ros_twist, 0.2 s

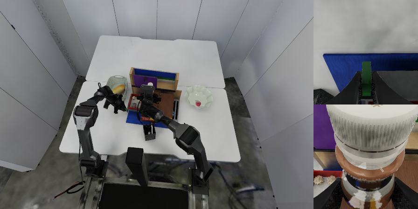R 419 30 234, 79 0 -61, 0 -100 0, 53. L 389 215 67, -1 -44 -90, 100 -4 1, 10. Camera -158 -44 1065, 52 3 -85, 9 -100 3

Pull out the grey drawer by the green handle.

right_twist: {linear: {x: -0.001, y: -0.003, z: 0.001}, angular: {x: 0.00, y: 0.00, z: 0.00}}
right_gripper: {position: 0.013}
left_twist: {linear: {x: 0.002, y: -0.004, z: 0.001}, angular: {x: -0.01, y: 0.01, z: 0.00}}
left_gripper: {position: 0.000}
